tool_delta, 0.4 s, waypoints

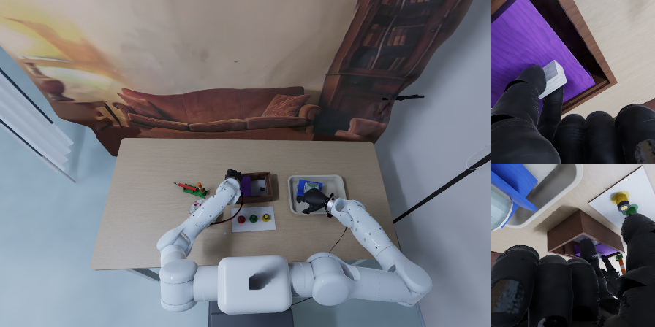R 273 1239 472, -61 74 -28, 34 -7 -94, 43, tips 1 -123 192, 2 -174 196, -5 -135 119, 4 -134 105, 26 -135 103. L -44 1333 629, 30 95 -10, -6 12 99, 11, tips 23 140 187, 22 163 182, -2 143 106, 14 142 90, 39 133 86. Camera 1410, 0 87 50, 100 0 0

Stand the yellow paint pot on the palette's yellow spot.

R500500500500500500502t500500500i500500500m500500500 L505501514500500500489t500500500i500501500
